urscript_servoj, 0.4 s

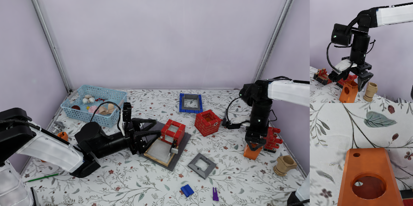R joints 10 101 74 -70 8 -53, 283 -372 96, -9 -15 -98, 89 -46 -1, 85. L joints -53 96 29 80 19 -24, 206 27 248, 28 -94 22, -93 -20 31, 72. Camera -184 17 678, 77 1 -64, 1 -100 -1
servoj([0.1693, 1.7640, 1.2920, -1.2284, 0.1347, -0.9192]) # right
rq_move(25) # right
servoj([-0.9325, 1.6690, 0.5051, 1.3881, 0.3361, -0.4186]) # left
rq_move(59) # left

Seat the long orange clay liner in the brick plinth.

servoj([0.1773, 1.7679, 1.3220, -1.2560, 0.1532, -0.9251]) # right
rq_move(22) # right
servoj([-0.9842, 1.8033, 0.6354, 1.3306, 0.2379, -0.7823]) # left
rq_move(56) # left
